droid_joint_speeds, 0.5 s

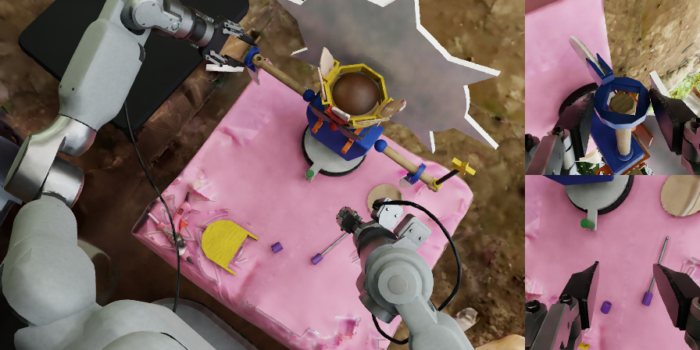R joints -9 45 -44 118 131 -19 64, 421 -11 214, 29 33 -90, 10 -94 -32, 48. L joints 38 -52 -32 -65 -157 26 -76, 577 384 175, 43 -54 -72, 87 3 50, 45. Camera 158 -1 1275, 20 16 -97, 64 -77 0

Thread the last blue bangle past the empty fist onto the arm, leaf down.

[0.00, 0.00, 0.00, 0.00, 0.00, 0.00, 0.00, 0.52, 0.02, -0.02, 0.01, -0.06, 0.02, -0.05, 0.01, 1.00]
